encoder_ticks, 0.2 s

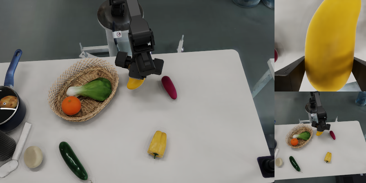R joints 15 125 106 -72 0 29, 400 108 63, -4 -1 -100, -23 -97 2, 60. Camera 962 103 964, -46 0 -89, 0 100 0
2219,3474,3248,1227,2047,2372,60

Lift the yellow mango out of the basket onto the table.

2219,3476,3234,1245,2047,2372,54
